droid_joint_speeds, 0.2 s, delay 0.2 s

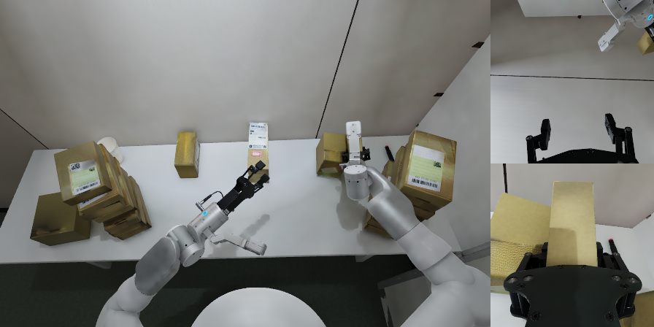R joints 73 50 -76 -87 94 40 -53, 644 -347 178, 77 -29 -57, -9 -93 35, 48. L joints -29 33 29 -131 38 11 -31, 435 -9 406, 67 -73 16, 6 -16 -99, 70. Camera 105 -3 1030, 50 5 -87, 2 -100 -4

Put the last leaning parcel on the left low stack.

[0.14, 0.08, 0.05, -0.03, 0.09, 0.18, 0.02, 0.96, 0.00, 0.00, 0.00, 0.00, 0.00, 0.00, 0.00, 0.00]
